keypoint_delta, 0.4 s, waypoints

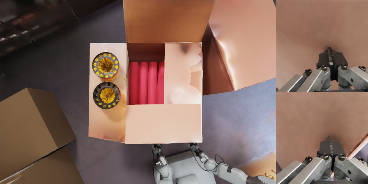R 409 1361 -270, -55 36 75, 68 -32 65, 0. L 131 1362 -275, -30 38 87, 80 -39 45, 0. Camera 1794, 0 100 8, 100 0 0

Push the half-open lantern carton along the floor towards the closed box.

R498502497499502499498502499 L500508495501494502501494502
